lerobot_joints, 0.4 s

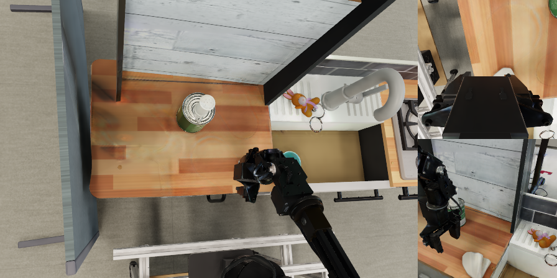R joints 10 -10 49 0 50 -79, 199 30 82, 2 1 -100, 100 -4 2, 41. Camera 126 266 710, 21 -24 -95, 4 -97 26
{"j1.pos": 9.6, "j2.pos": -9.8, "j3.pos": 48.9, "j4.pos": 0.2, "j5.pos": 50.3, "j6.pos": -79.5, "grip.pos": 83}

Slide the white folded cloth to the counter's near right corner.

{"done": true}
